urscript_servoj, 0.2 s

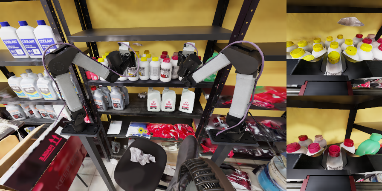R joints 46 101 49 82 60 -27, 396 -213 154, 92 -28 26, -29 -96 1, 47. L joints -42 91 45 60 -27 8, 396 150 156, 94 -24 22, -24 -97 -2, 47. Camera -416 -8 443, 80 9 -59, 9 -100 -3
servoj([0.8026, 1.7582, 0.8491, 1.4335, 1.0392, -0.4665]) # right
rq_move(117) # right
servoj([-0.7415, 1.5856, 0.7845, 1.0537, -0.4771, 0.1413]) # left
rq_move(116) # left

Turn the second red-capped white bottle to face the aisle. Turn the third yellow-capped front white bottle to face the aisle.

servoj([0.8147, 1.8080, 0.8442, 1.5242, 1.0104, -0.4709]) # right
rq_move(158) # right
servoj([-0.7260, 1.6111, 0.7367, 1.1537, -0.4571, 0.1202]) # left
rq_move(158) # left
